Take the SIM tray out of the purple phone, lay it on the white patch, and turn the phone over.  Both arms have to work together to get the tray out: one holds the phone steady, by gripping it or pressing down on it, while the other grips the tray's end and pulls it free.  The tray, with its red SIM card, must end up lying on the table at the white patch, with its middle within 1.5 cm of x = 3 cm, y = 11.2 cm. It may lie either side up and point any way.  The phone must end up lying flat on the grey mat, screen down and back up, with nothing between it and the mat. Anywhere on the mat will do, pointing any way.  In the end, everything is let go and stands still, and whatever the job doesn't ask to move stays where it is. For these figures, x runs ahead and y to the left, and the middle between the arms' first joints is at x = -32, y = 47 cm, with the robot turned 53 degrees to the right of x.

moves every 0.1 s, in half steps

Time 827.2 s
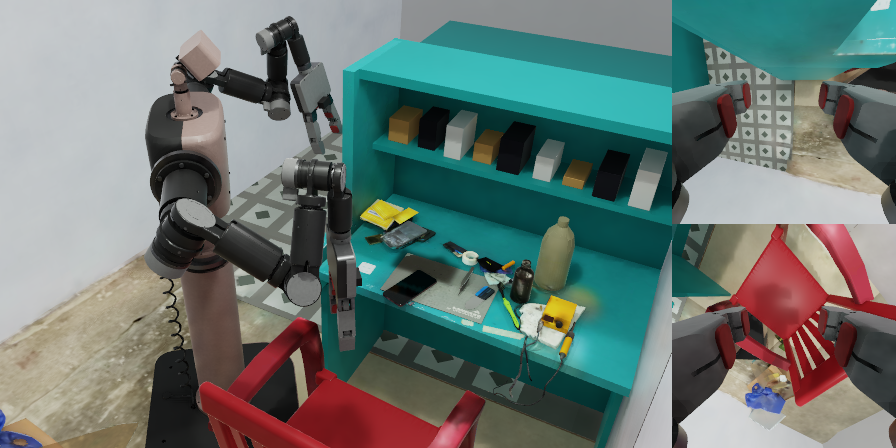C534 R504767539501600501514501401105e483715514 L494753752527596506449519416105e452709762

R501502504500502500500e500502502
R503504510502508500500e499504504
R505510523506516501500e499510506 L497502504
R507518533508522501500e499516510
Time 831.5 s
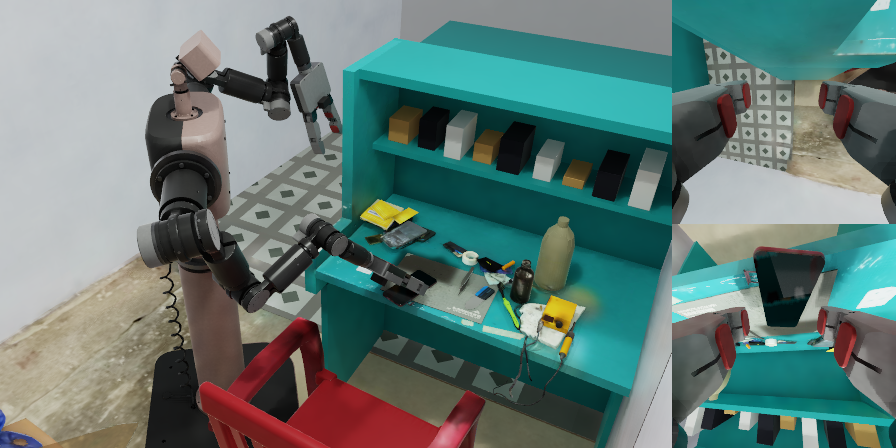C534 R554808632550569553428499570106e449756556 L494753752527596506449519416106e452709762

R530526530509500491500e487504506
R521522523507500493500e489502505
R510514514505502495500e492502503
R501508504e494502501
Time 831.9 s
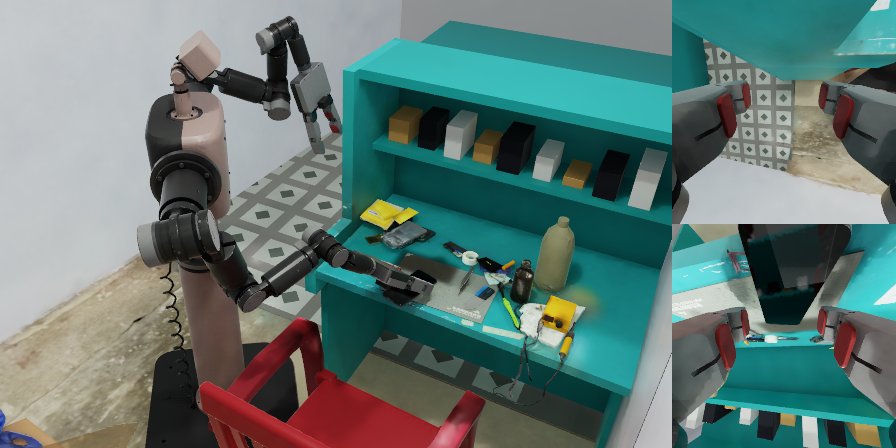C534 R558812636554563555428500570106e447757557 L494753752527596506449519416106e452709762

hold
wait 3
R500502500
R498504500
R498504502e513504476 Le488486527
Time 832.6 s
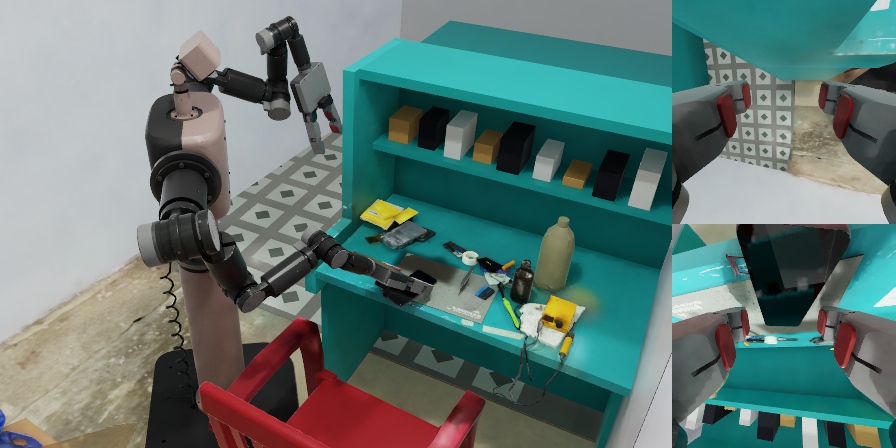C534 R558813637554563555429500570106e447757557 L494753752527596506449519416106e452709762

R498506502e516504470 Le483482536
R498506498498498500500 L499500504
R498504498
R500504500 Le484482530
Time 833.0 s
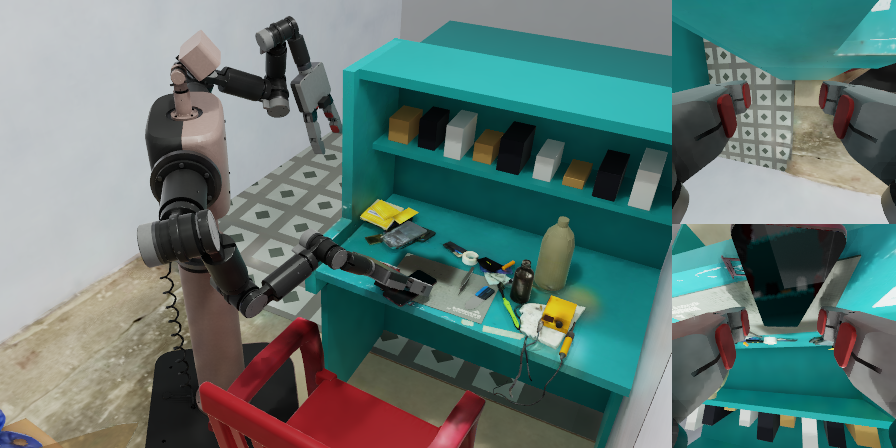C534 R558813637554563555429500570106e448758553 L494753752527596506449519416106e450707766

R500506500e510500483 Le481478538
R500504500e513500480 L497500504
R500504498
R500506500
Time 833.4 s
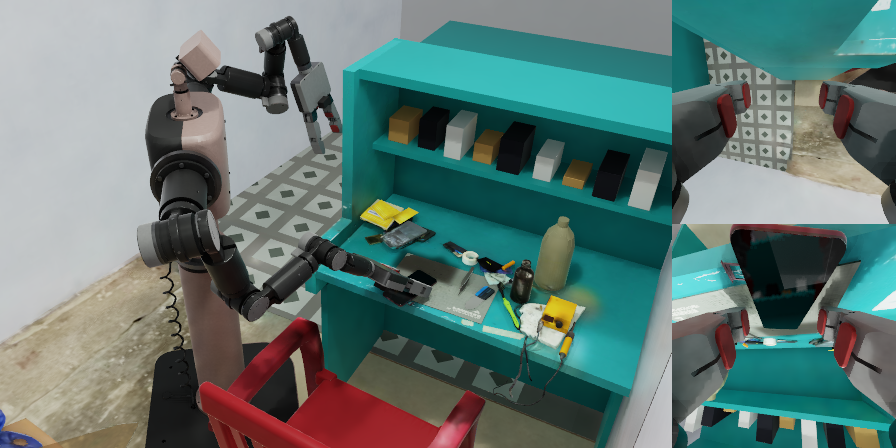C534 R557814637554564555428500570106e450758551 L494753752527596506449519416106e448705769

R500506500 Le487486522
R500504500 Le487486520
R500500500 L500500500
L500500500
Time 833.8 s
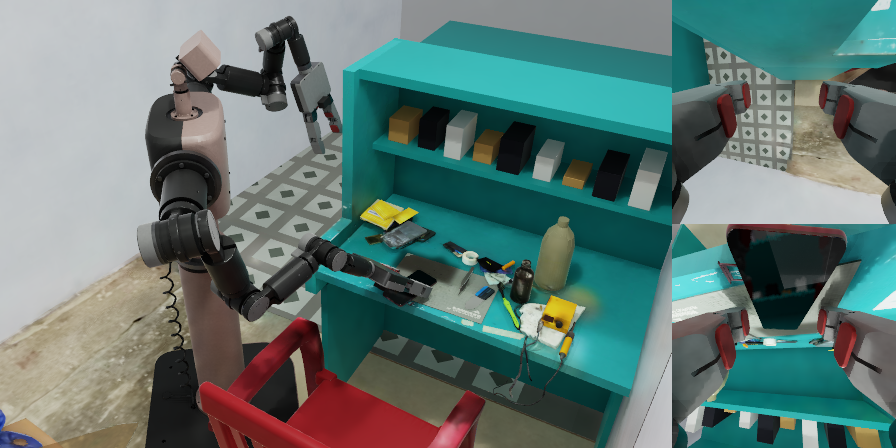C534 R557815637554563556429499570106e450758551 L494753752527596506450520416106e447704771

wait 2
R500500500500500500460 L500500498500500500460
R500500500500500500460 L500500498500500500460
R500500500500500500460 L500500500500500500469
R500500500500500500460 L500500500500500500470
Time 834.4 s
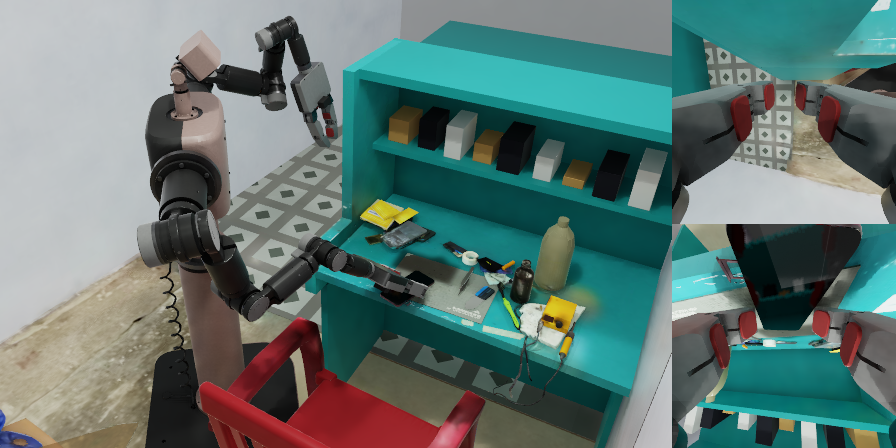C534 R557815637553564555428500570064e450758551 L494753752527596506449519416036e447704771

R500500500500500500460
R500500500500500500460
R500500500500500500460 L500500500500500500506
hold
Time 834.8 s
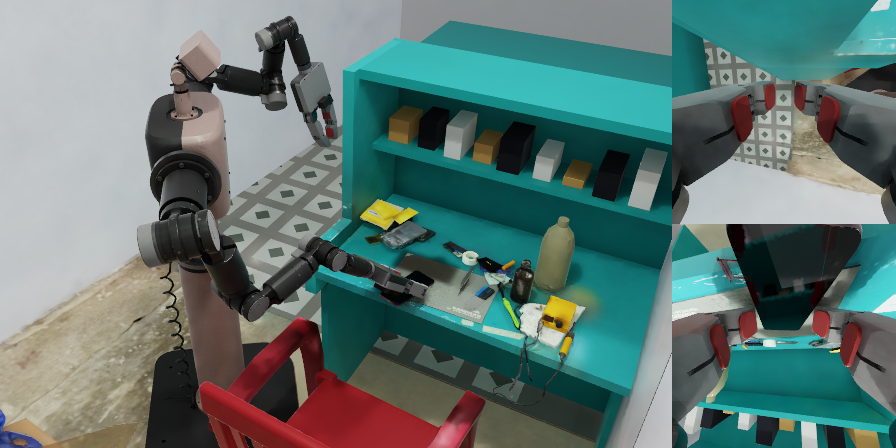C534 R557815637553564555428500570064e450758550 L494753752527596506449519416032e447703771

hold
hold
hold
hold
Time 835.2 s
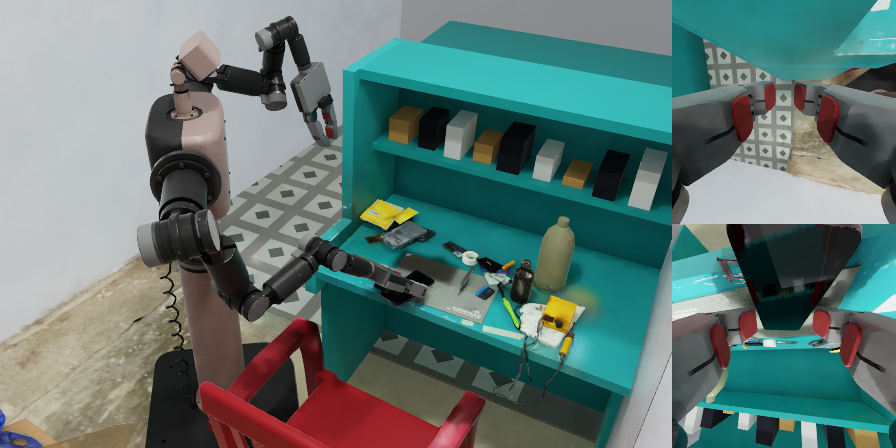C534 R557815637553564555428500570064e450758550 L494753752527596506449519416032e447703771

hold
L500500500500500500505
hold
hold
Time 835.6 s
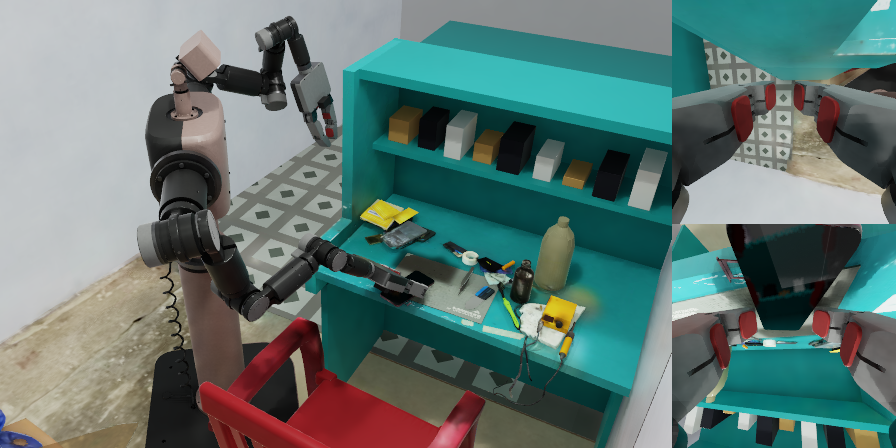C534 R557815637553564555428500570064e450758550 L494753752527596506449519416031e447703771

hold
L500500500500500500506
hold
hold
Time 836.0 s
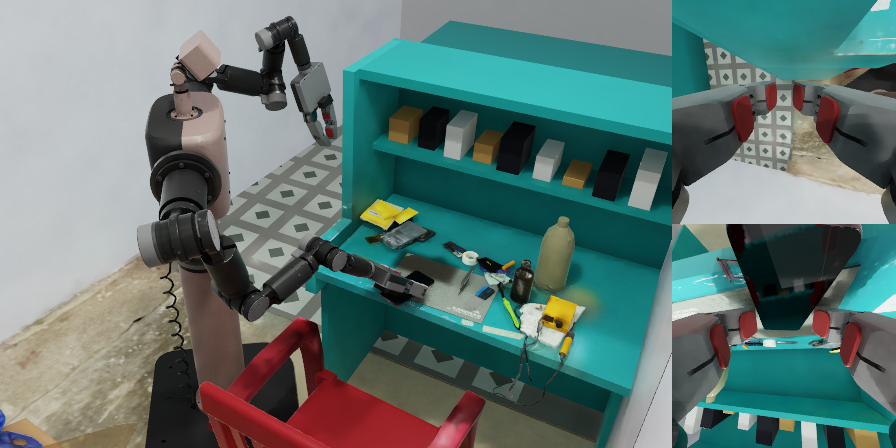C534 R557815637553564555428500570064e450758550 L494753752527596506449519416030e447703771

hold
L500500500500500500506
hold
hold
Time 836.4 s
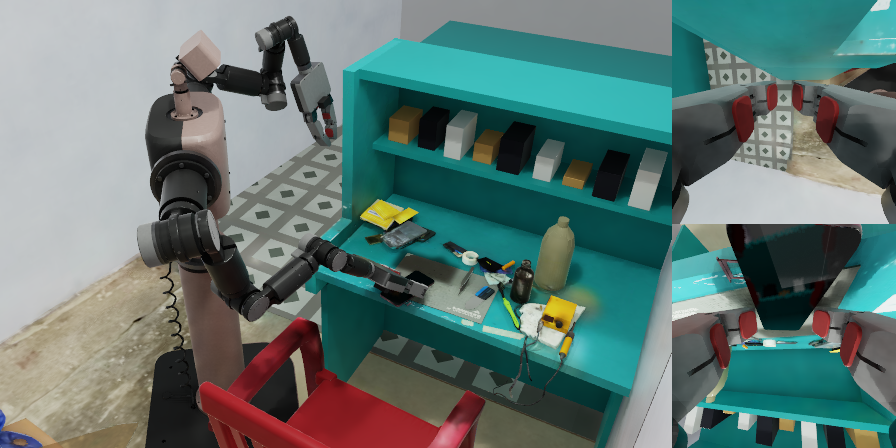C534 R557815637553564555428500570064e450758550 L494753752527596506449519416031e447703771

L500500500500500500505
hold
hold
hold
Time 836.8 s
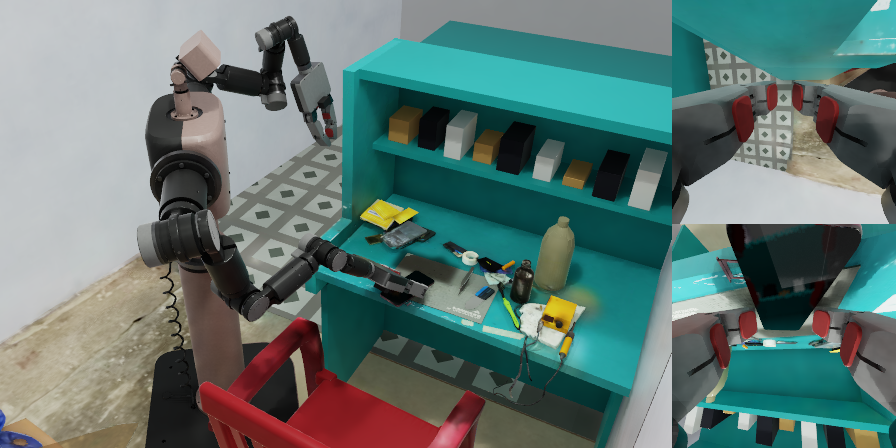C534 R557815637553564555428500570064e450758550 L494753752527596506449519416032e447703771

L500500500500500500507
hold
hold
hold
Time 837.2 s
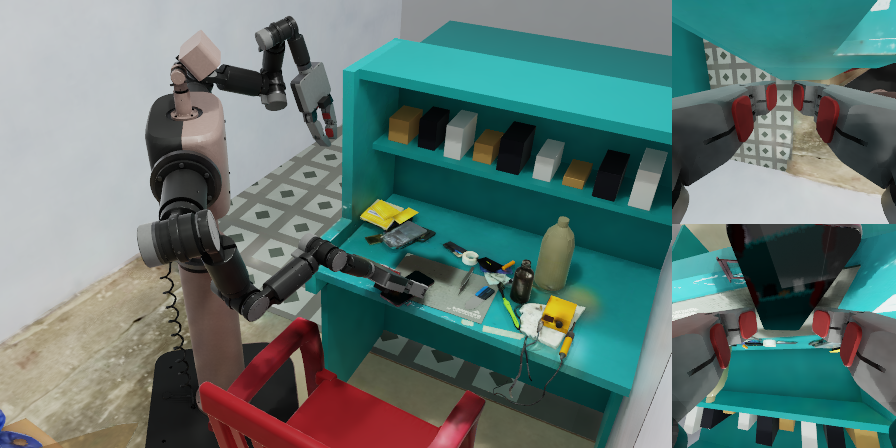C534 R557815637553564555428500570064e450758550 L494753752527596506449519416033e447703771

L500500500500500500505
hold
hold
hold
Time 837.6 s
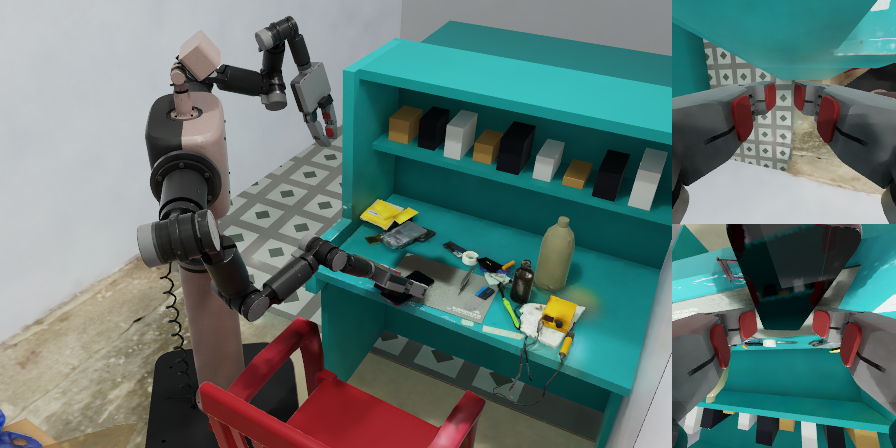C534 R557815637553564555428500570064e450758550 L494753752527596506449519416034e447703771

hold
hold
hold
L500500500500500500507
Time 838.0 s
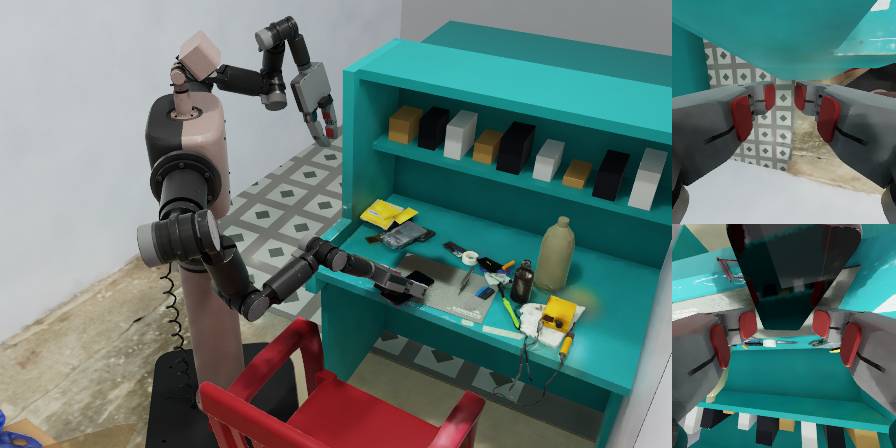C534 R557815637553564555428500570064e450758550 L494753752527596506449519416036e447703771

hold
hold
hold
hold
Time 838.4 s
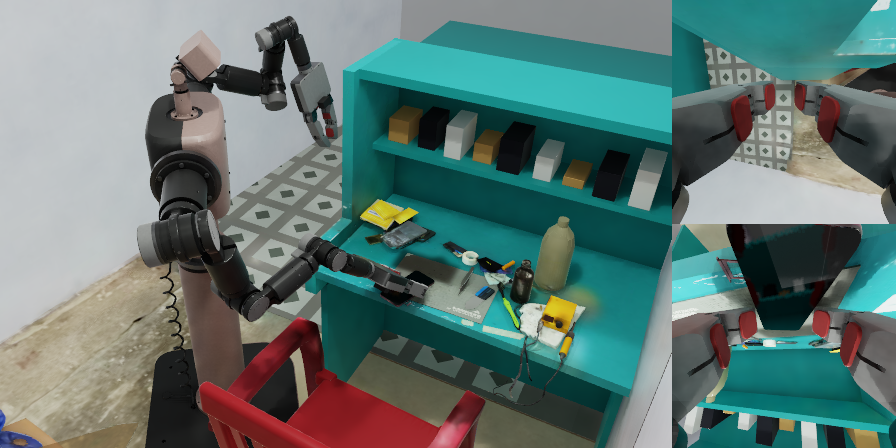C534 R557815637553564555428500570064e450758550 L494753752527596506449519416035e447703771

hold
hold
L500500500500500500505
hold
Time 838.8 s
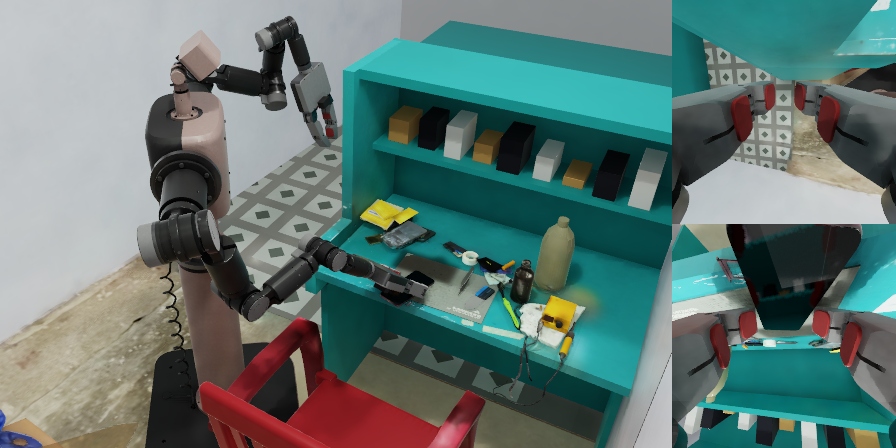C534 R557815637553564555428500570064e450758550 L494753752527596506449519416034e447703771

hold
hold
L500500500500500500506
hold
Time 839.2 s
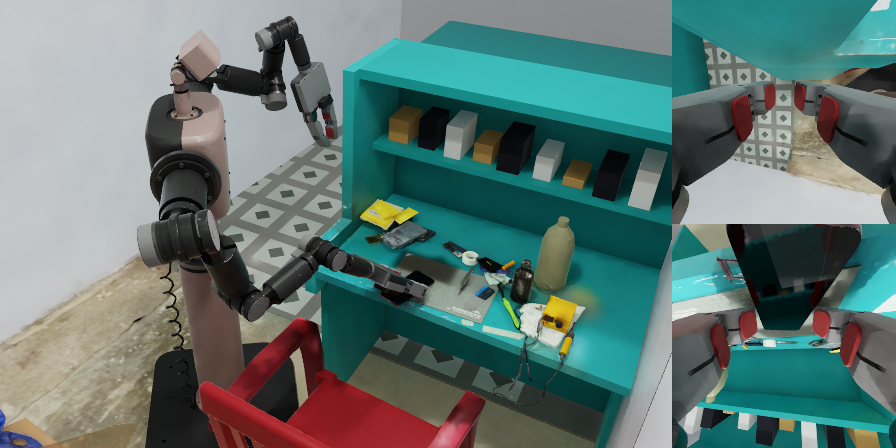C534 R557815637553564555428500570064e450758550 L494753752527596506449519416032e447703771

hold
hold
hold
hold
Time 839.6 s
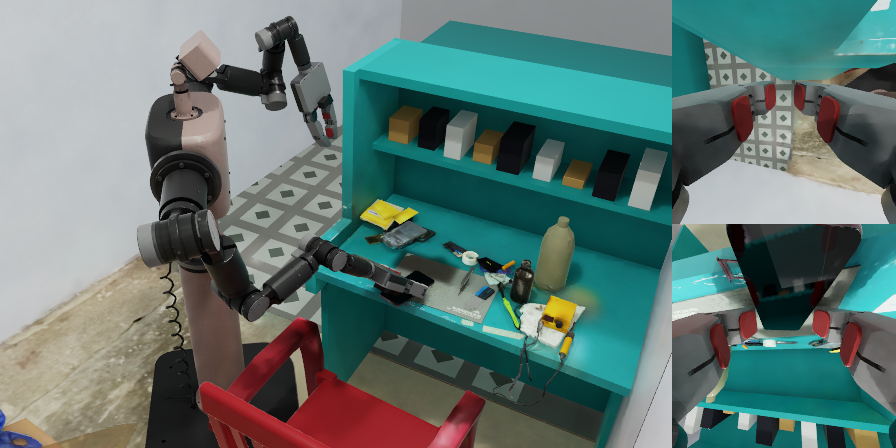C534 R557815637553564555428500570064e450758550 L494753752527596506449519416031e447703771

hold
L500500500500500500506
hold
hold
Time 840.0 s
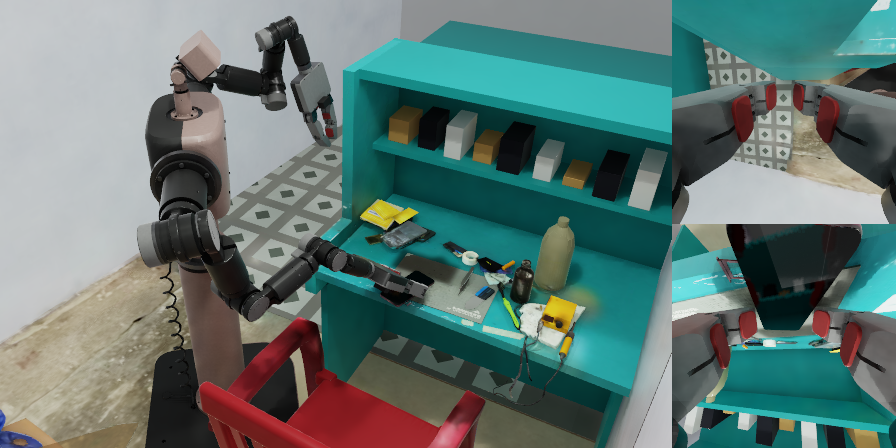C534 R557815637553564555428500570064e450758550 L494753752527596506449519416031e447703771

hold
R500492502504496501490 L500500500500500500505
R499484504508492503490
R500476502510490503490
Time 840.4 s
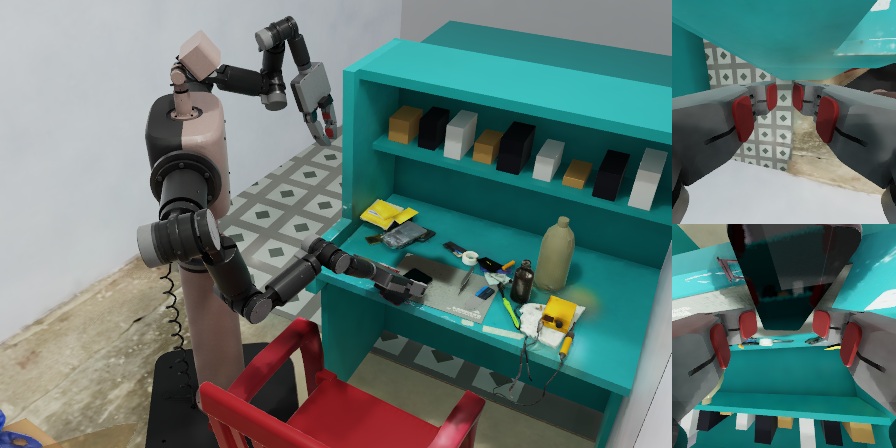C534 R556814638550563560425495567064e453757547 L494753752527596506449519416030e447703771

R502468502512488504490
R502462502514484504490
R504458503516482504490
R504456501518482504490
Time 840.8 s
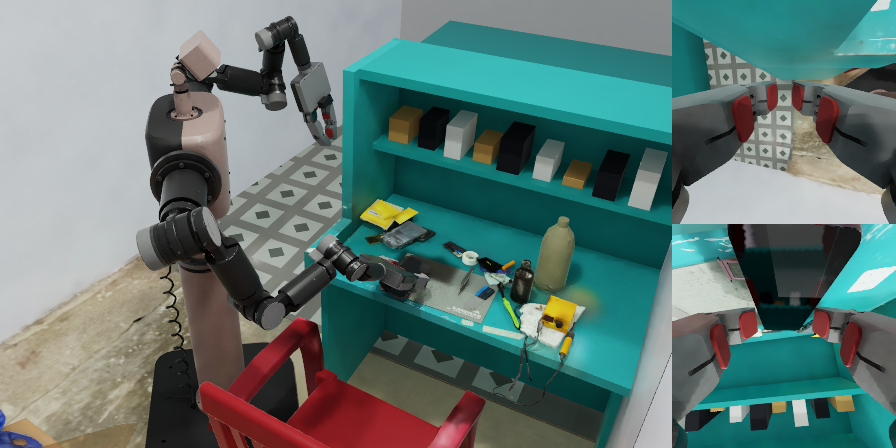C534 R555805640539556573418486555064e462752538 L494753752527596506449519416031e447703771

R504454503518482504490 L500500500500500500506
R504452503517480506490
R505448505519480507490
R508466499525512540490
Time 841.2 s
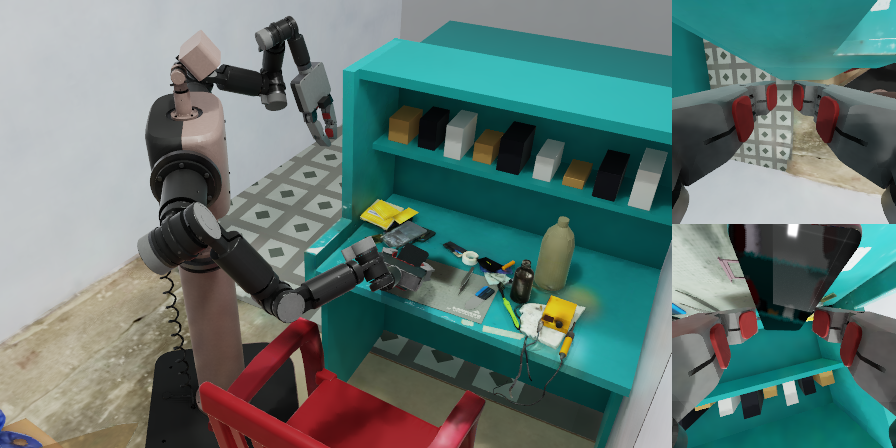C534 R555797641526549583412477541064e472743532 L494753752527596506449519416029e447703771

R506486499528542577490 L500500500500500500506
R500498502525546582490
R500500502525546582490
R500498500525548582490
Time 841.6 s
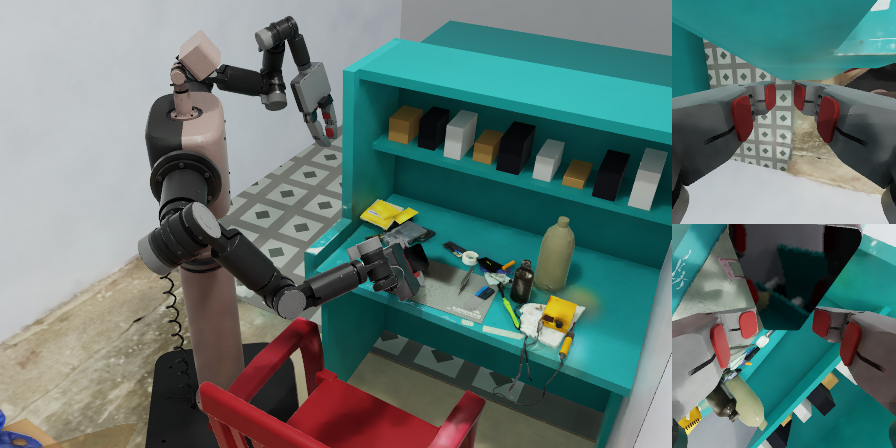C534 R556797640526548584469422554064e473741535 L494753752527596506449519416034e447703771

R500498500525548582490
R500498502527546581490
R502498502527546581490
R502500502525546582490 L500500500500500500505
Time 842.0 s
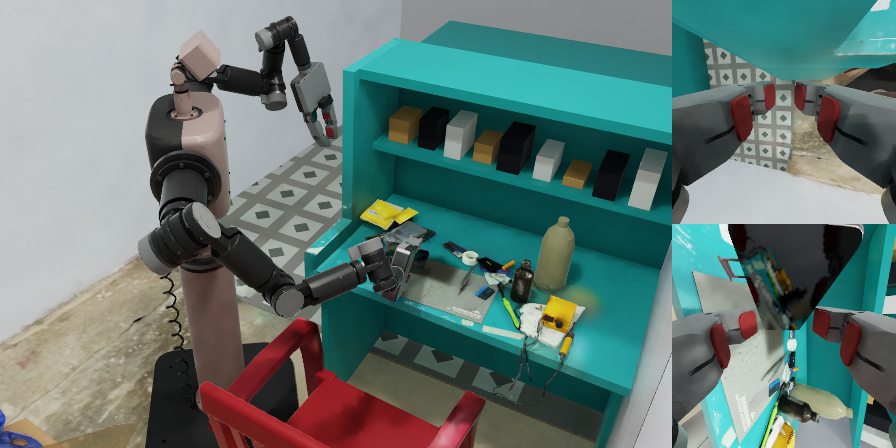C534 R556796640526548584540416536064e472742538 L494753752527596506449519416035e447703771

R500498502525546582490
R500496502525548582490
R500498502525548582490
R500498502527546582490 L500500500500500500506
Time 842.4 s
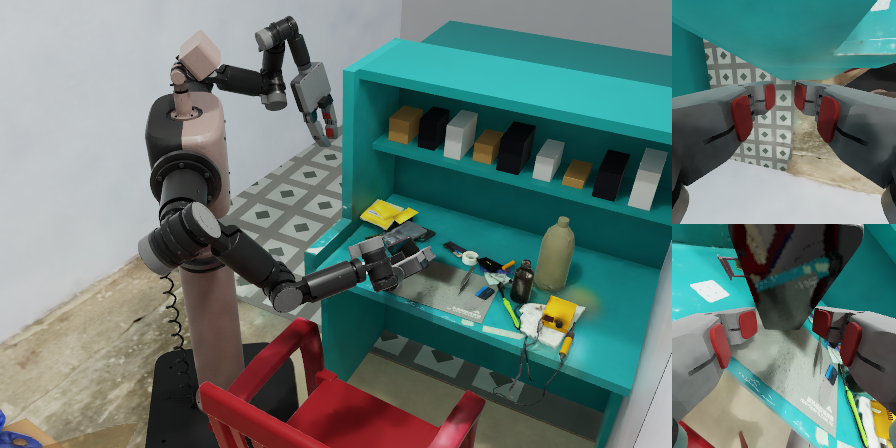C534 R555797640526549583590457497064e471742542 L494753752527596506449519416035e447703771

R502498502527546582490
R502498500525548582490
R500498500525548582490
R500498502514526544490 L500500500500500500505
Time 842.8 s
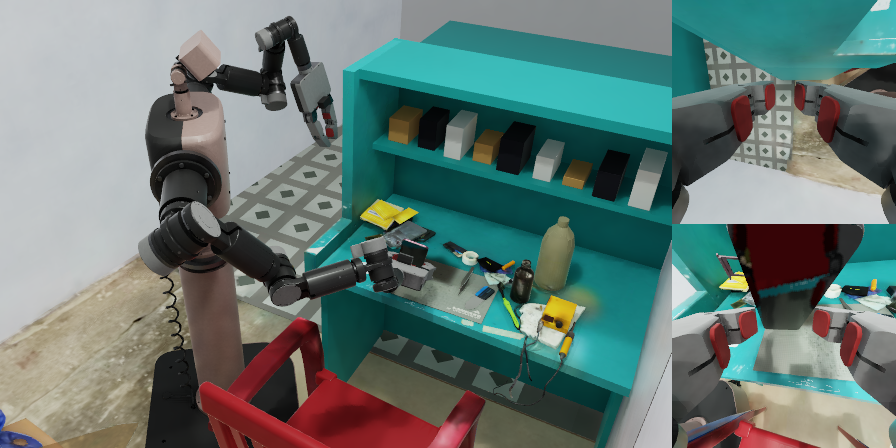C534 R555797640525549583591516463064e470742545 L494753752527596506449519416035e447703771

R500498502503504506490
hold
L500500500500500500505
hold
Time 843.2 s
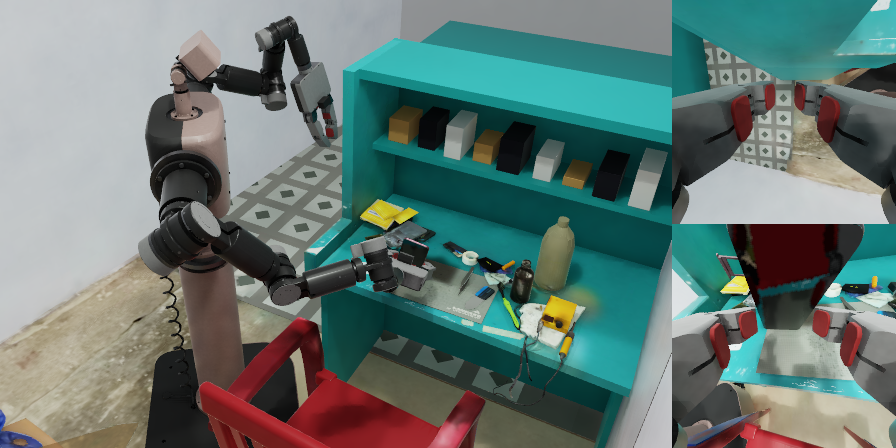C534 R555797640525549584591518462064e470742546 L494753752527596506449519416034e447703771

hold
hold
L500500500500500500506
hold
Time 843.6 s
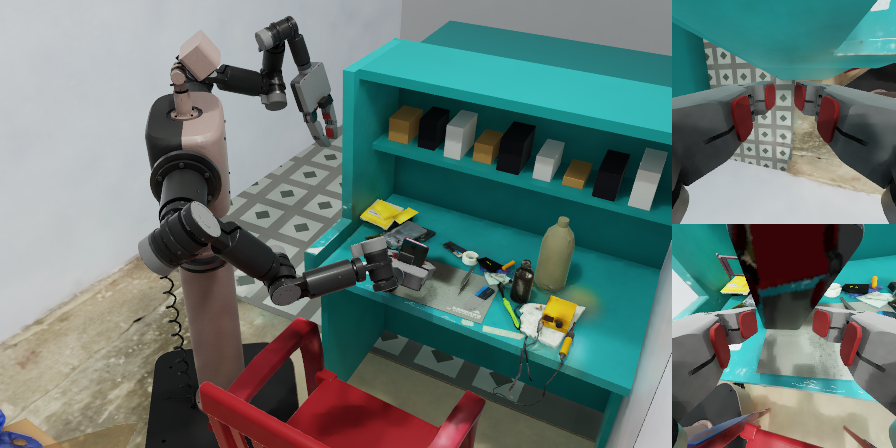C534 R555797640525549584591518462064e470742546 L494753752527596506449519416032e447703771

hold
hold
hold
hold
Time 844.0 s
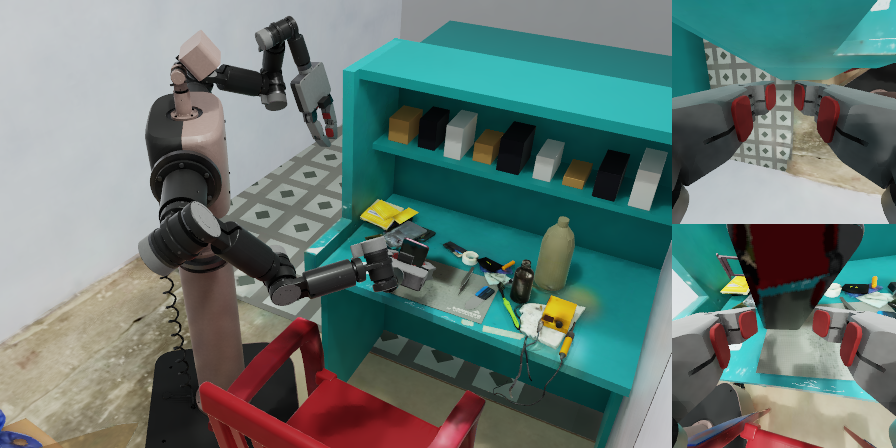C534 R555796640525549584591518462064e470742546 L494753752527596506449519416033e447703771

hold
L500500500500500500506
hold
hold
